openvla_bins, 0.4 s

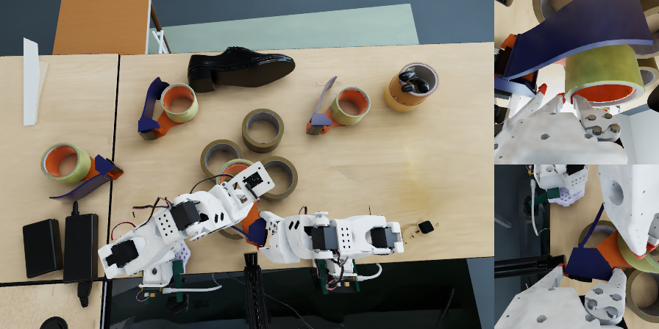R 27 137 530, -51 26 82, -1 -96 29, 53. L -4 58 535, 53 -5 84, -50 -82 26, 6. Camera 696, 2 -26 -96

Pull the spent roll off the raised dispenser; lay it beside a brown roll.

127 127 126 128 131 127 27 128 128 128 126 126 128 0
